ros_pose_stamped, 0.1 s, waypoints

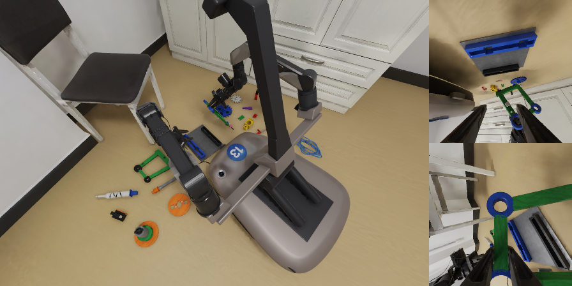R 395 -110 231, 32 76 -57, -42 -43 -80, 18. L 342 111 202, -6 -84 -53, 98 -15 13, 47. Camera -182 429 1061, 38 -38 -85, -71 -71 0
right_pose: {position: {x: 0.3951, y: -0.1095, z: 0.2308}, orientation: {x: -0.844, y: 0.271, z: -0.041, w: 0.460}}
right_gripper: {position: 0.0180}
left_pose: {position: {x: 0.3419, y: 0.1105, z: 0.2016}, orientation: {x: 0.684, y: 0.547, z: -0.327, w: 0.354}}
left_gripper: {position: 0.0465}

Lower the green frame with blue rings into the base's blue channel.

right_pose: {position: {x: 0.3797, y: -0.0588, z: 0.2489}, orientation: {x: -0.829, y: 0.220, z: -0.023, w: 0.513}}
right_gripper: {position: 0.0000}
left_pose: {position: {x: 0.3303, y: 0.0768, z: 0.2007}, orientation: {x: 0.643, y: 0.561, z: -0.389, w: 0.347}}
left_gripper: {position: 0.0463}
